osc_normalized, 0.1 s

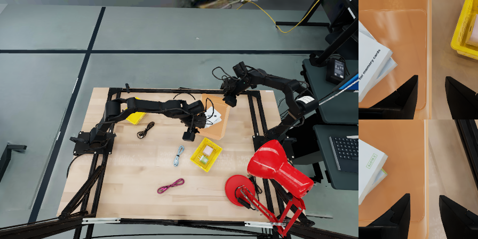R 287 -245 86, 8 41 -91, 96 -28 -5, 24. L 74 -80 84, -11 -53 -84, -96 28 -5, 24. Camera -262 14 928, 42 1 -91, 2 -100 0

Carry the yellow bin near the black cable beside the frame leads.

[-0.002, -0.006, 0.036, -0.001, 0.007, 0.000, 0.26, 0.002, 0.004, 0.035, 0.003, 0.002, 0.001, 0.24]
